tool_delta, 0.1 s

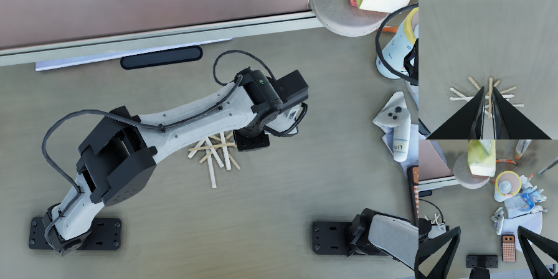R 357 549 268, 0 88 47, 100 1 -1, 98. L 67 808 218, 0 100 0, 16 0 -99, 14. Camera 856, -2 97 25, 100 2 0

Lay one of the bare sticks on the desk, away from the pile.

R500500500 L499502510500498502499
